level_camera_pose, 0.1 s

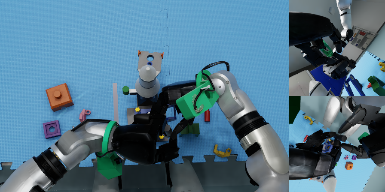R 58 878 181, -17 55 -82, -94 16 30, 9, tips -2 76 131, -1 92 130, -43 38 56. L 48 835 181, 66 39 64, -74 16 66, 28, tips 10 -69 133, 9 -101 134, -37 -38 67. Camera 1040, 0 96 29, 100 0 0
R515719295483555418406516530009t500500500i500500500m500500500 L512709295566539564426516566028t500500500i500500500m500500500

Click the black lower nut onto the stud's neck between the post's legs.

R513717297480556420406512531000 L512709295566538565426516565034
